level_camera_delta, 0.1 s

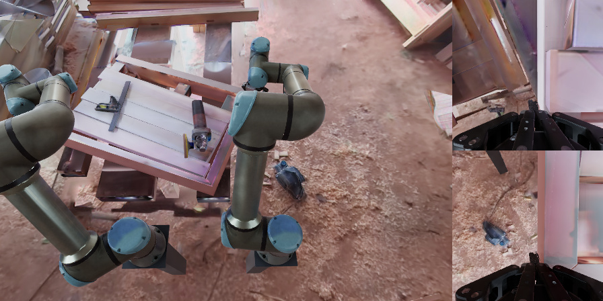R 145 959 843, 1 100 0, -93 1 36, 0. L -766 959 680, 0 100 1, 92 1 -38, 0. Camera 1048, 1 87 50, 100 -1 0

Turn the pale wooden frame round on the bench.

R491502514500496501499 L508502473499494499501
